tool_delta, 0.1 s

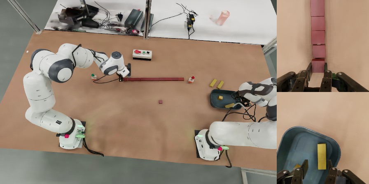R 810 1082 379, 0 100 0, 29 0 -96, 48. L -132 1159 616, 1 100 0, 2 0 -100, 28. Camera 1178, 1 92 39, 100 -2 0

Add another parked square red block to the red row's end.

R500500500500500500501 L503502502500499498473
